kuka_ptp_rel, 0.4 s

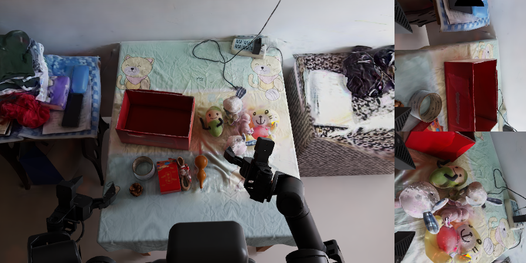R joints 1 -25 6 -131 -84 51 -62, 468 -167 117, 71 13 -69, -9 -96 -27, 95. L joints 30 17 37 -149 15 64 -38, 370 332 134, 76 -25 -60, -29 -96 3, 108. Camera -3 18 1280, 43 -2 -90, -4 -100 1

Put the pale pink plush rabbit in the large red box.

R: PTP_REL {A1 -1.33, A2 0.48, A3 1.39, A4 3.18, A5 2.97, A6 -0.65, A7 2.85}
R: GRIP(95.1)
